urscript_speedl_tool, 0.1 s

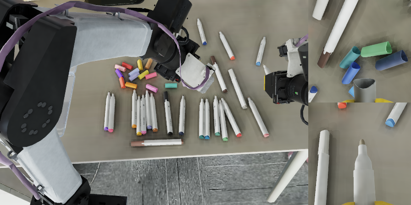R 263 519 376, -18 67 72, 98 8 18, 11. L 70 519 419, 49 82 29, -58 56 -59, 11. Camera 606, -4 85 53, 100 4 0

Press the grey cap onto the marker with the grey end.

speedl(in_tool([-0.004, -0.183, 0.031, 1.04, -0.25, -0.18]), a=5) # right
rq_move(255) # right
speedl(in_tool([0.026, -0.001, 0.006, 0.27, 0.00, 0.04]), a=5) # left
rq_move(255) # left
